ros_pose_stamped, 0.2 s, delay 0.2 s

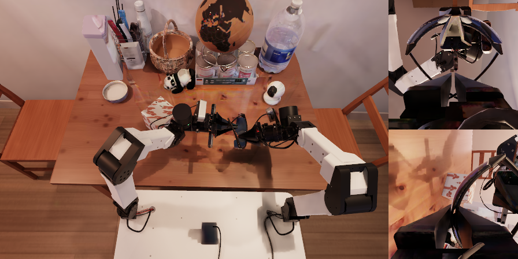R 254 -112 172, 6 92 -40, 4 40 92, 7. L 254 -74 249, -7 -100 5, 100 -7 2, 4. Camera -138 40 942, 48 3 -88, 4 -100 -1
right_pose: {position: {x: 0.2535, y: -0.1124, z: 0.1717}, orientation: {x: 0.031, y: 0.836, z: 0.548, w: 0.014}}
right_gripper: {position: 0.0069}
left_pose: {position: {x: 0.2537, y: -0.0745, z: 0.2491}, orientation: {x: 0.509, y: 0.464, z: -0.527, w: 0.498}}
left_gripper: {position: 0.0039}

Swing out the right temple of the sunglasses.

right_gripper: {position: 0.0000}
left_pose: {position: {x: 0.2549, y: -0.0622, z: 0.2747}, orientation: {x: 0.509, y: 0.466, z: -0.527, w: 0.495}}
left_gripper: {position: 0.0331}
